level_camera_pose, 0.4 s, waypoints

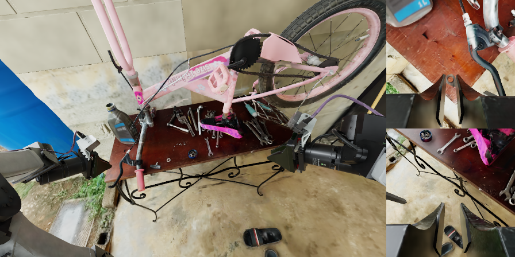R 226 407 264, -69 42 60, 65 0 76, 23. L -383 500 308, 50 56 67, 79 3 -62, 15. Camera 558, -5 72 70, 100 7 0
R557602316431542560565500576023 L404625327550556567579503438015

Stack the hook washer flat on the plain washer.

R557602316431542559565500576023 L420605333529546584593506465011
